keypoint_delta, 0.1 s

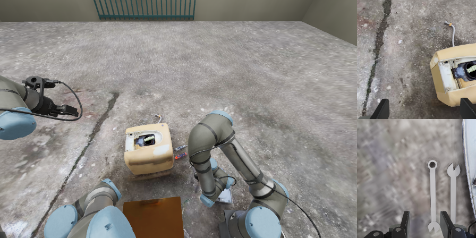R 211 1134 359, -2 100 -1, 91 1 -40, 42. L -480 485 433, 3 89 46, 100 -4 1, 87. Camera 1191, 2 75 66, 100 -3 0

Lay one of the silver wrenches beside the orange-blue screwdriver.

R510494486509500501503498509 L500500500504500500495500500
